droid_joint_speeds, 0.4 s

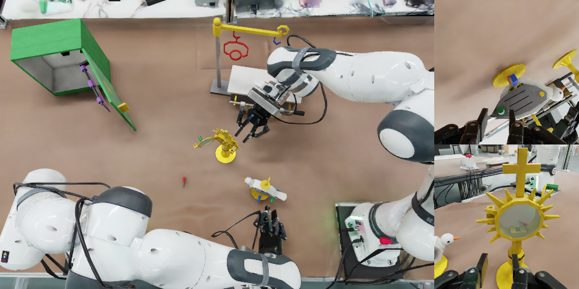R joints 42 29 -8 -114 66 101 -144, 301 -43 134, -67 61 -43, 67 74 0, 32. L joints -97 46 -9 -94 72 106 74, 33 -145 80, 85 -15 -50, 41 78 47, 28. Camera -38 26 1051, 32 2 -95, 0 -100 -2

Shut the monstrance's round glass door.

[0.01, 0.05, 0.04, 0.03, 0.06, 0.02, 0.00, 0.62, 0.00, 0.00, 0.00, 0.00, 0.00, 0.00, 0.00, 0.67]
